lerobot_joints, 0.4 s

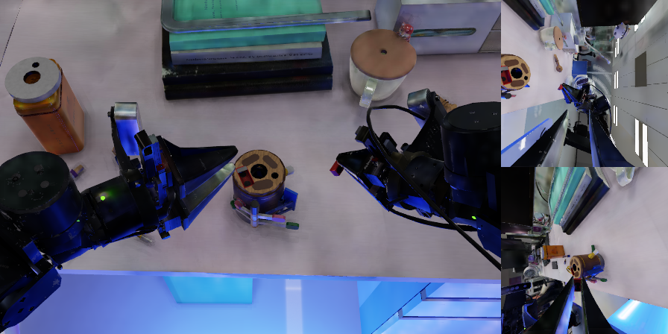R joints 26 66 44 -14 -17 61, 293 -110 160, 56 58 -59, -19 -60 -78, 11. L joints -35 64 32 25 23 -86, 251 32 236, 49 -87 -11, 8 -8 99, 25. Camera 6 3 682, 48 1 -88, 0 -100 -1
{"right_j1.pos": 26.4, "right_j2.pos": 65.7, "right_j3.pos": 44.1, "right_j4.pos": -14.4, "right_j5.pos": -17.4, "right_j6.pos": 61.2, "right_grip.pos": 13, "left_j1.pos": -34.5, "left_j2.pos": 64.0, "left_j3.pos": 32.3, "left_j4.pos": 25.3, "left_j5.pos": 22.7, "left_j6.pos": -86.3, "left_grip.pos": 28}

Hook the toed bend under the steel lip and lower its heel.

{"right_j1.pos": 34.9, "right_j2.pos": 68.7, "right_j3.pos": 36.7, "right_j4.pos": 26.6, "right_j5.pos": -26.4, "right_j6.pos": 94.0, "right_grip.pos": 5, "left_j1.pos": -34.8, "left_j2.pos": 64.6, "left_j3.pos": 33.2, "left_j4.pos": 26.5, "left_j5.pos": 23.3, "left_j6.pos": -93.7, "left_grip.pos": 27}
